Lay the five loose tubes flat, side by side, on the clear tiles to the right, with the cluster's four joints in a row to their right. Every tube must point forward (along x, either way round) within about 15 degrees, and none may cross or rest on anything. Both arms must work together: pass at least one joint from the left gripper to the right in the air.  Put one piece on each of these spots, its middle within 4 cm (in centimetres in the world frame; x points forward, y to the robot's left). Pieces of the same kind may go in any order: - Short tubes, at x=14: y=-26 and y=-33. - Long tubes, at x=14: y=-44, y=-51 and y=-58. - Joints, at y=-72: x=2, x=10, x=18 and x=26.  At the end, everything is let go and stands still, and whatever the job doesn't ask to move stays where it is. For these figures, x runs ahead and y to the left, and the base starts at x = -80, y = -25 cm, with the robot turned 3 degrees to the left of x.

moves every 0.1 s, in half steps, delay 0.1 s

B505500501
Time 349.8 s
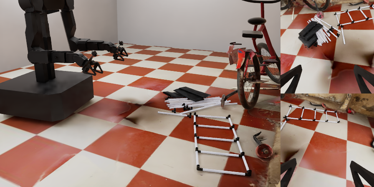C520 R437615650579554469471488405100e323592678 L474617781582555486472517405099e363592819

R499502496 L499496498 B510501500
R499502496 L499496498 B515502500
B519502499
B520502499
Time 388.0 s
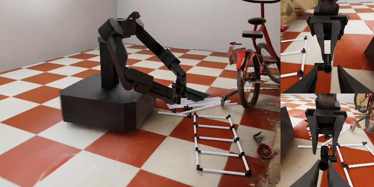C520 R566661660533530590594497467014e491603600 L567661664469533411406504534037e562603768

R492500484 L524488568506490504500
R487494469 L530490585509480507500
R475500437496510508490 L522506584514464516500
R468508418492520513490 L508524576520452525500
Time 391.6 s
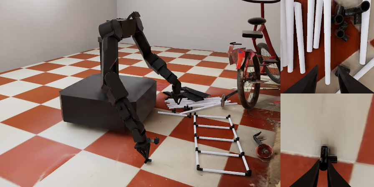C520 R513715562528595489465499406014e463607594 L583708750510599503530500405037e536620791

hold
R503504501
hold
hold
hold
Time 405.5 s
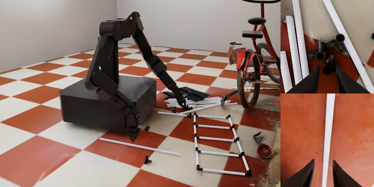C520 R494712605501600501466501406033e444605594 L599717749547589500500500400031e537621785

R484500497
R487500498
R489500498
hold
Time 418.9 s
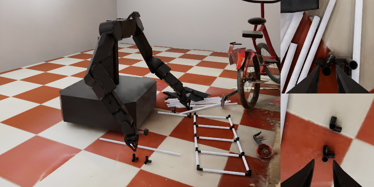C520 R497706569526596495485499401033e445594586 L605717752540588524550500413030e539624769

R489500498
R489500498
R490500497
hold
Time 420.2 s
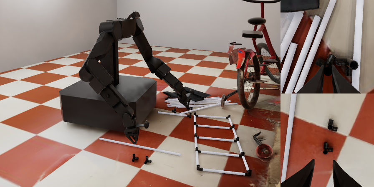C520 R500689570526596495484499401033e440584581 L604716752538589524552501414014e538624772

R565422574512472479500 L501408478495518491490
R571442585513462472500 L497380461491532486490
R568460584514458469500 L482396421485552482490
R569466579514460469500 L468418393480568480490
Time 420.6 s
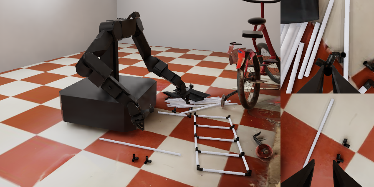C520 R511677586541590513508510401033e438577579 L603698747546588513538494407014e534624783

R574466571512460468500 L450444384479570484490
R576468577514458467500 L446456398482566485490
R574476582514460469500 L450460408484564485490
R571478574513462470500 L451460411486564484490
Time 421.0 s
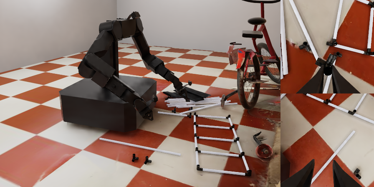C520 R524668602554576536540515409033e442580579 L596687723554581476490477403014e532621792

R569478569513462470500 L447462413486564486490
R571478568513462470500 L449464412486562486490
R574476569514462469500 L457458411486562484490
R574476569514462469500 L466452410483562483490
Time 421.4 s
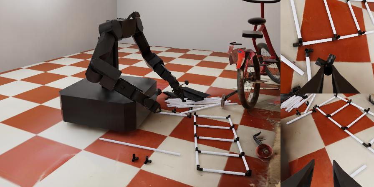C520 R536661618555558560567511427033e451586581 L585680704542571444447469421014e536617795

R573478567513464470500 L466454412483562483490
R573478567513464470500 L466464419488560483490
R575482577511464473500 L467472420490558484490
R578486582510466475500 L468474418488558485490
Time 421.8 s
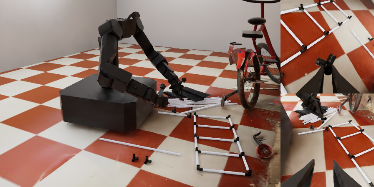C520 R548656632547540579586500448033e465593586 L577669685519558421415469457014e545613790

R570506589507478485500 L462470407484558485490
R563526588502492493500 L462472405486558486490
R541532572 L472484429492546488490
R528530556 L486492448494532489490
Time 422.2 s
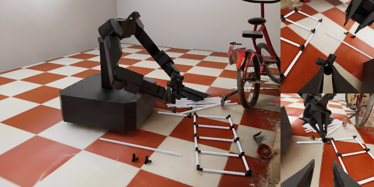C520 R560656650542532585590494457033e477599592 L569661667490546412403475498014e554609780

R515520524 L494504479501516496490
R508514504 L499514496504504499490
R504512499 L499514503
R504510499 L496512501
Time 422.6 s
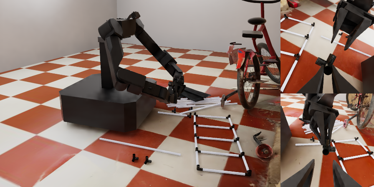C520 R561658652542532585590495457033e480602594 L568660664485545412403477504014e557608774

R502510499 L494512502
R504510501 L494510502
R503510501 L496508501
R503504503 L498506501
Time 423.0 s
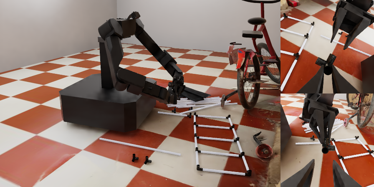C520 R561659652542534584590495457033e480602594 L568661664485546412403476504014e557608774

L500504500
hold
hold
hold
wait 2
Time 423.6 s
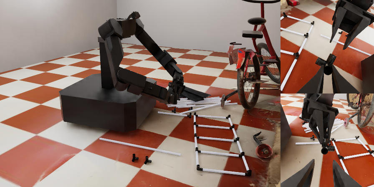C520 R561659652542533584590495457033e481602595 L567661665485546413403476504014e557608774

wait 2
R511504517500496506500
R522506537500496511500
R530504547502498506500
R523506545
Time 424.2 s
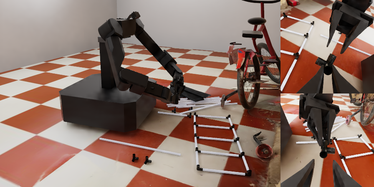C520 R564660657539537585591498459033e484603597 L567661664485546413403477505014e557607774

R507512521
R501508502
R498506494
R498506494
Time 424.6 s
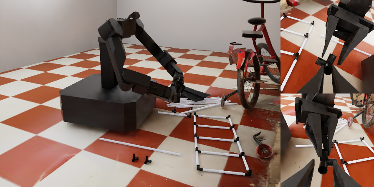C520 R566661661538536585592498460033e487605599 L568661664485546413403477505014e557607774

R498504494
R498504494
R498504494
R499504498
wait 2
R497502499501500502467
R498502501501500502467
R500502500501500502481
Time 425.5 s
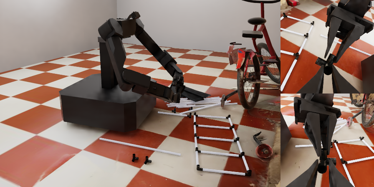C520 R566661661538536585591499460014e487605599 L568661664485546413403477504014e557607774

R500502500500500500487
R499504498500500500487
R499504498500500500487
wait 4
L500502500500500500519
L500502500500500500519
L500502500500500500517
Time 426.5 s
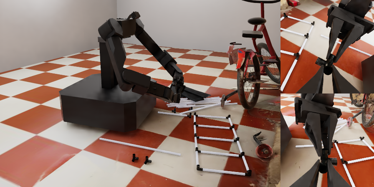C520 R566661661538536585591500459014e487605599 L568661664485546413403477504029e557607774

hold
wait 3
L502496512
L504490524
R492494484 L510482545
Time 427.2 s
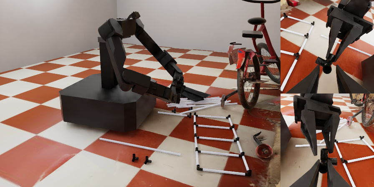C520 R566661661538536585591500459014e486604599 L568661665485547413403477505031e557607776

R483486466 L517476564502496499500
R459498438494510508490 L527492580509486501500
R442508421491522516490 L533504586511478502500
R414524414491534522490 L529528594516472503500
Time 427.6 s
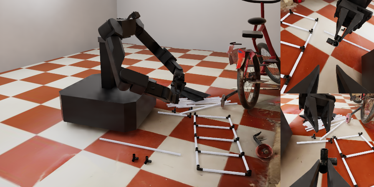C520 R562660650543541581588502452014e478602594 L574659678492552415403477495031e556604786

R393544415489538527490 L527542599519468506500
R383546416487538530490 L528542596519466506500
R391536416487540530490 L534538594518466504500
R398532417487540528490 L534538594518466504500
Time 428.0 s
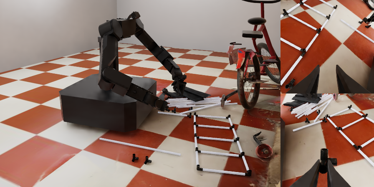C520 R541670631553560560567513427014e457597587 L581669697510564424408478469031e551603798

R396534418487540528490 L534540596520466503500
R395538419487540530490 L532540597518466504500
R394538417487540530490 L534540596518466504500
R398538416487540530490 L535542598521466505500
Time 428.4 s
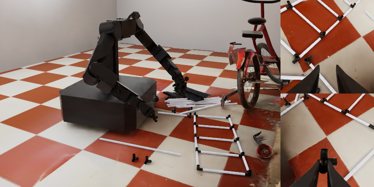C520 R521679612554576536539516409014e441589584 L588677715525575439418483445031e547602804

R396538416487540530490 L536544600521464505500
R395540414485542531490 L539546603522464503500
R394542412485542531490 L540552611523464505500
R398542416487540530490 L541554609523464505500
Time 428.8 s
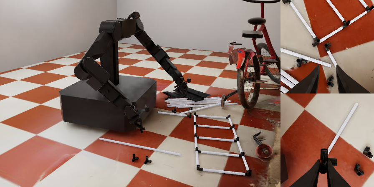C520 R501687595543589513507511401014e434584583 L596685732535583457433491426031e544602807

R395546408485542531490 L543554610523462505500
R402572410487532524490 L541566574517472505500
R410592422491520516490 L538580540510482503500
R431606444495512510490 L532576499503490503500
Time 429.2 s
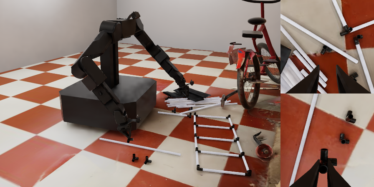C520 R484698578531595498485502401014e432586584 L603697748540588475448499415031e545604804

R448608474500506506490 L533558486501494502500
R480580480499506503490 L529540498
R489558476495504504490 L520536508
R497530484 L508524510
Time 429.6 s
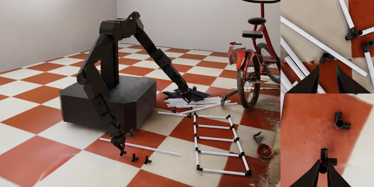C520 R478715576528596498484503401014e436596589 L608706745540588475450499414031e547609795

R498512488 L503512503
R501502497
R504502499 L502500495
R504502499 L502500495
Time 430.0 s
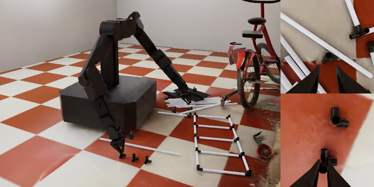C520 R477716575528596497483501401014e437598590 L608707746540589477450499413031e547609793

R504502499 L502500495
R504502499 L501500496
hold
hold
hold
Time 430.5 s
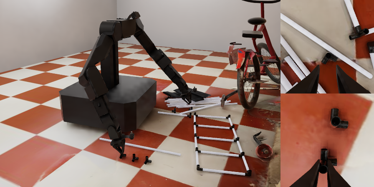C520 R478716575528596496483501401014e437598590 L609707746540589476450499413031e548610792

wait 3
R501502502500500500521 L501508497
R501502502499500498521 L503512497
R501496502501500497518 L507518495
R499492503 L510520499
R496482501 L514524504503498497500
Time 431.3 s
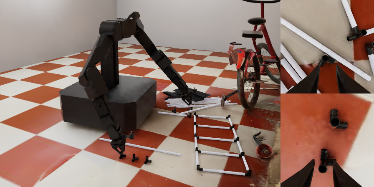C520 R478716575528596496483501401034e437598590 L609709743540588475450498414031e548611789

R501474502 L512528504
R495468498 L510530503
R490468495 L512528504
R494470500 L513524508
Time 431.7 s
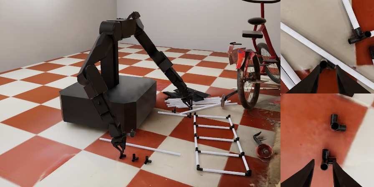C520 R479711575528596496483501401034e435595588 L611713741541588475449499414031e550612782

R495472504 L512522510
R497478503 L507520513
R494482500 L507516513
R493488498 L506510511
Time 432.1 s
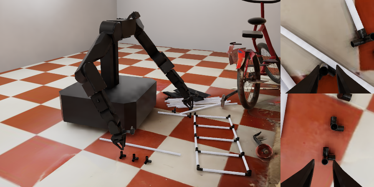C520 R479708575529596497483502401034e434591587 L612716741541588475450499414031e551613777

R493492498 L504506511
R491496499 L501502508
R493496498 L503502508
R493496498 L502502506
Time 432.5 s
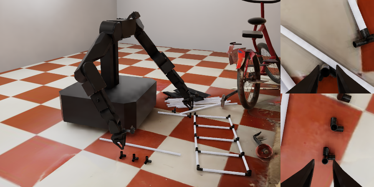C520 R479707575529596497484502401034e433591586 L613717742541588476450500413031e552613775

R493496498 L503502508
R493498498 L502502506
L502502506
L501502504
